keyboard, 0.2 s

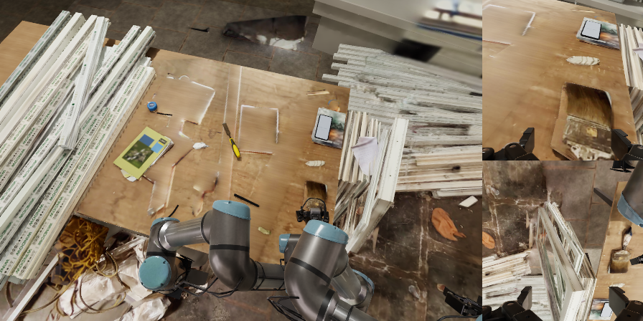R 641 836 -35, 12 88 47, -97 0 25, 88. L 346 1244 328, 14 68 72, 99 -14 -6, 87. Camera 1358, 0 90 43, 100 0 0

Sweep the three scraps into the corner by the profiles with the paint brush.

L> d6 f15 s15 i2 e3 j2
